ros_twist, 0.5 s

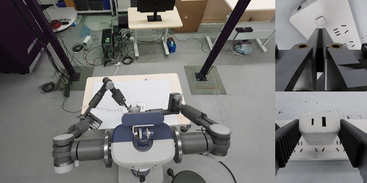R 425 33 95, 71 -1 -71, -2 -100 0, 48. L 440 106 63, -21 -37 -91, 87 -49 0, 0. Camera -159 29 1236, 54 -3 -84, -6 -100 -1

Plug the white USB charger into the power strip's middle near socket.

right_twist: {linear: {x: -0.002, y: 0.000, z: -0.017}, angular: {x: 0.00, y: 0.01, z: 0.00}}
right_gripper: {position: 0.004}
left_twist: {linear: {x: 0.000, y: -0.003, z: -0.003}, angular: {x: 0.00, y: 0.00, z: 0.00}}
left_gripper: {position: 0.000}
